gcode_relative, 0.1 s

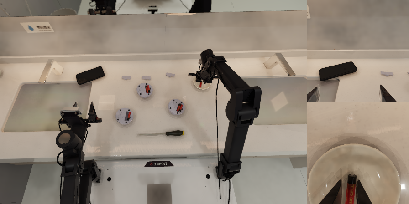R 480 -264 31, 30 -6 -95, -18 -98 1, 15. L 258 311 191, 100 -1 -2, -1 -100 4, 64. Camera -80 21 826, 48 -1 -88, -2 -100 -1

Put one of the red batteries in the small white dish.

T1 G91 G1 X-1.9 Y4.2 Z15.8 A0.1 B0.0 C0.0 S21.4
T2 G91 G1 X0.0 Y0.0 Z0.0 A0.0 B0.0 C0.0 S63.6
